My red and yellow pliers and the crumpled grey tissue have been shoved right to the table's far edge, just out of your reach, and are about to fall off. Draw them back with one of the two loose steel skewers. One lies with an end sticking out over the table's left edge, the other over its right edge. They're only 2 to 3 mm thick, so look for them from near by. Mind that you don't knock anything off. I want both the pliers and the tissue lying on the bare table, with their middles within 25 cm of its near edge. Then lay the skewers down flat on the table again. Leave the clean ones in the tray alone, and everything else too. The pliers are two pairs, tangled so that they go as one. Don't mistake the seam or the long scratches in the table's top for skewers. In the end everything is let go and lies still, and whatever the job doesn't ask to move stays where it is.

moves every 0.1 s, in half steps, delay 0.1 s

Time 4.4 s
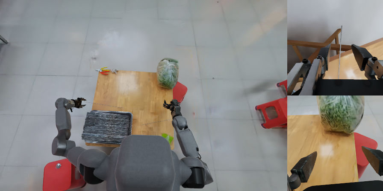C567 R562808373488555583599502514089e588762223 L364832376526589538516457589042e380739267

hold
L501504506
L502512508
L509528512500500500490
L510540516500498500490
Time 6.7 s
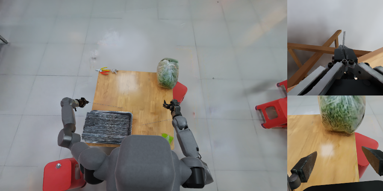C567 R561808373485555583599502516089e589762223 L367843381526589538516457589002e386739277

R476508501502474502500e559470518 L511432522503500503498
R467508501504466501500e566464529 L525410542506500509498
R464506502506460501500 L536398552509500514498
R464510502504460501500 L551390565512502516498e481484488
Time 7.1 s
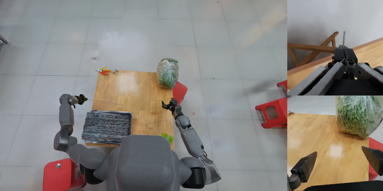C567 R552808374463550578591504541089e600756228 L369826387518590540517456588002e382737273

R466510503506462501500 L556392570513502520498e490486502
R464506506506462501500 L559392573513504522498
R464510504504460501500 L561388575514504519498
R471506508506466501500 L554398568512502518498
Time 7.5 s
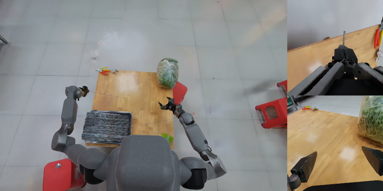C567 R543809375440546566575503566089e606752236 L378806400505588547524453585002e381736274

R477508509504470499500 L548410559510500516498
R480506504502478500500 L538436543508502510498e520506526
R491502506502488500500 L527456529508502507498e516508519
R495504503 L511478514
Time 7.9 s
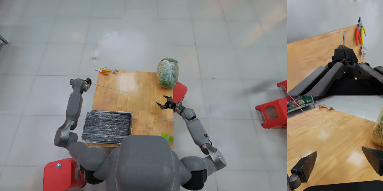C567 R539810377431544557564502577089e607751243 L385794408497586551529451583002e383735279

R498504500 L506488507
L501492504
L501494504
L501494504
L501494504
L500496502
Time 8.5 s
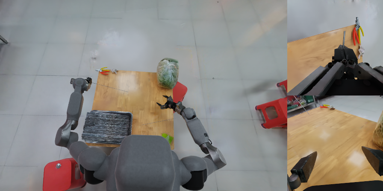C567 R538810377430544556563502578089e606751245 L385792409497585552529451582002e384736279

L502498502
hold
hold
hold
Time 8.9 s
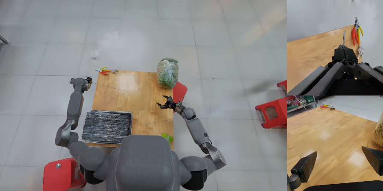C567 R538810377430544556563501578089e606751245 L386792409497585552529451582002e384736280

hold
L496486511501500504498
L493474522504502507498
L489448543508504517498
L483434555509506525498
L493414569515508530498
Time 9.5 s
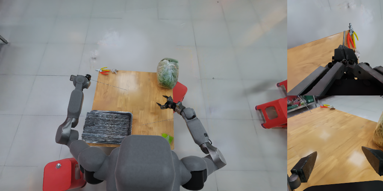C567 R538810377430544556563502578089e606751245 L383784415490582556535450580002e385734283

L492408574516508533498
L504412573516508533498e529486547
L505414571516508533498e530490545
L514424564515508532498
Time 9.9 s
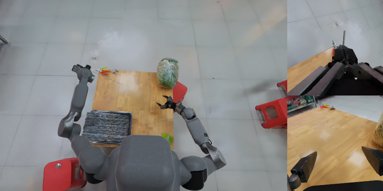C567 R538810377430544556563502578089e606751245 L382763432472569567553453570002e389729293

L515426560516508533498
L523434556514508534498
L526440554514508534498
L530446551514508534498
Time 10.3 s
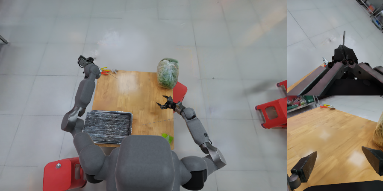C567 R538810377430544556563502578089e606751245 L385749442462554575566459563002e394727299

L531454548514508534498
L535462546514508534498
L536468541514508536498e533506519
L539478539514508536498e534510517
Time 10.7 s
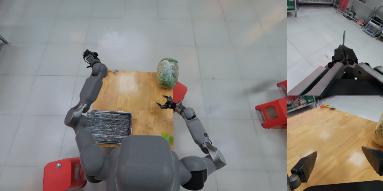C567 R538810377430544556563502578089e606751245 L392738452455534582579471555002e399725305

L540492534513508532498
L528508535511506530498
L516512537510504526498
L500532537506502519498
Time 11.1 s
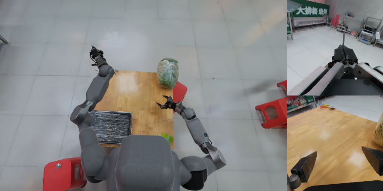C567 R538810377430544556563502578089e606751245 L400735460454514588586485548002e406726309

L485546534503502512498
L476552524499500506498
L474550514
L485538507
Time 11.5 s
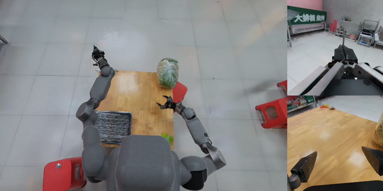C567 R538810377430544556563502578089e606751245 L399744467455508589588490546002e413726313

L490526500
L494512499
L498508500
L500506500
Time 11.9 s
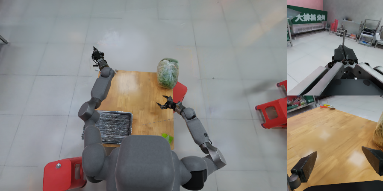C567 R538810377430544556563502578089e606751245 L397746467454508589588490546002e415726313

L500504500
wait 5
L498508498
L496514499
L491526498
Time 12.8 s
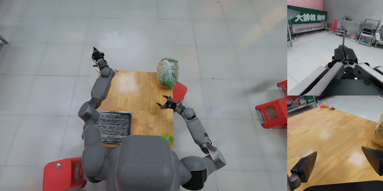C567 R538810377430544556563502578089e606751245 L397747467454508589588490546002e416726313

L485534497
L474530493
L466520493
L461510492
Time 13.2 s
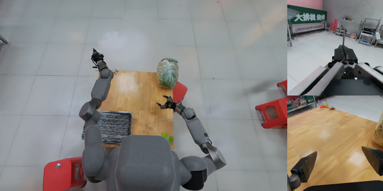C567 R538810377430544556563502578089e606751245 L394752467455508589588491546002e416727313

L459506492500496498498
L465504491
L476502493500496500498
L481502486500494500498
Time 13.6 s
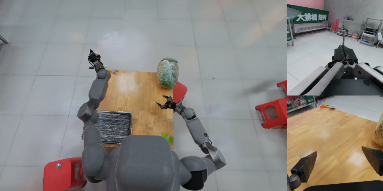C567 R538810377430544556563502578089e606751245 L388752466453508588588490547002e414727312

L488504482500494500498
L491504477500492500498
L492504471498488498498
L497504466498486498498
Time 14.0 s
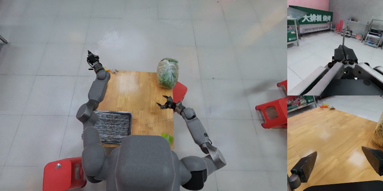C567 R538810377430544556563502578089e606751245 L384752462448508585584491553002e412728311

L499502466500486500498
L502504463500484500498
L502504461500482500498
L506504472500488500498e511518494
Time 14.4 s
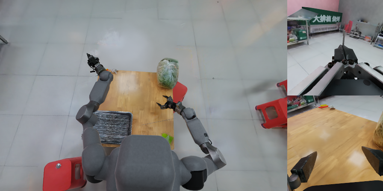C567 R538810377430544556563502578089e606751245 L383752453436508577576491564002e412730309

L506504482500492498498e509516494
L499506488499496496498
L501504496
L500504498
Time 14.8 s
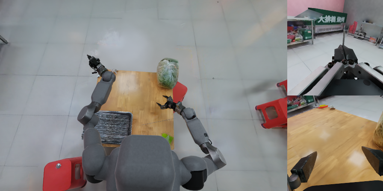C567 R538810377430544556563502578089e606751245 L384752451434508575574491566002e413732309

L500504498
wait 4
L499502494
L498502490500498500498
L496502480500494500498
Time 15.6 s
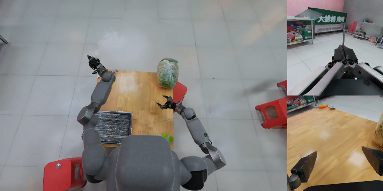C567 R538810377430544556563502578089e606751245 L384752450434508575574490566002e412733308

L496502472500494500498
L499500466500496500498
L500500463498496502498
L505500466498500502498
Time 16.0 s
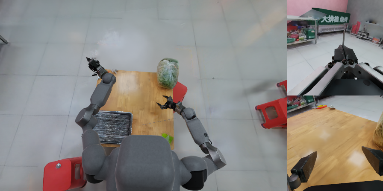C567 R538810377430544556563502578089e606751245 L382752443431508571571491570002e408734304

L510500469498504502498
L513500475498514502498
L517500482499524504498
L518500490499536506498
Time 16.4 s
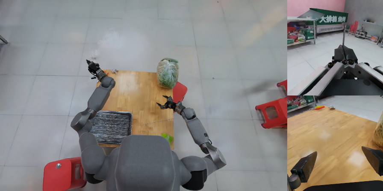C567 R538810377430544556563502578089e606751245 L384752438437508577577493563002e399736296

L522500497497544507498e430498431
L522500499497548507498e430490431
L520500498499550506498
L518500496500552508498
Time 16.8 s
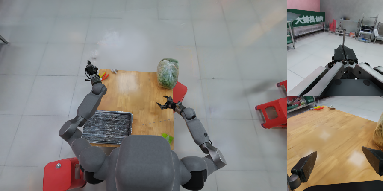C567 R538810377430544556563502578089e606751245 L388752438463507593593497537002e387734285

L516500497498552509498
L514500497498552509498
L511502495500550508498
L505504495500548508498e490488494
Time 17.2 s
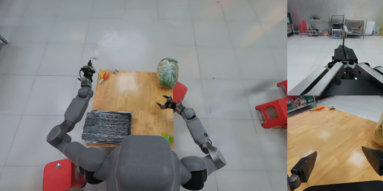C567 R538810377430544556563502578089e606751245 L393752437503506600600502497002e376727277

L505502497498546509498e502494510
L500500492499538506498
L503500487499532504498
L513500483498526502498
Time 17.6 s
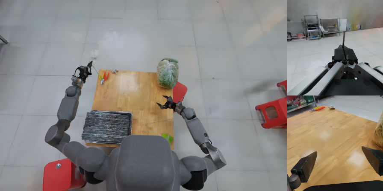C567 R538810377430544556563502578089e606751245 L397752435535508593593507464002e375725278

L518500480500520500498
L533500472500514498498
L540500469500510498498
L559500460500508500498
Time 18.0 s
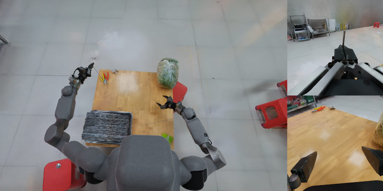C567 R538810377430544556563502578089e606751245 L401752430547508588588506452002e375724278

L567500459
L578500454500506498498
L580502454498506498498
L578502454e490506465
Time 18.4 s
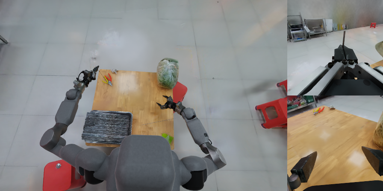C567 R538810377430544556563502578089e606751245 L412752422549508587587505450002e371723271

L580500454e493508467
L578498452500504498498
L576498453500506498498
L576500455
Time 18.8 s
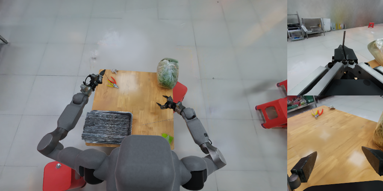C567 R538810377430544556563502578089e606751245 L428752412550509586586504449002e369723264

L576500455
L578500452500504498498
L575500451
L576500453500504498498
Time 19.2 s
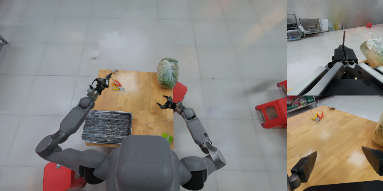C567 R538810377430544556563502578089e606751245 L440752405551509586586504449002e368723261

L576500453e505516485
L576500453500506498498e507520484
L574498453
L570498456
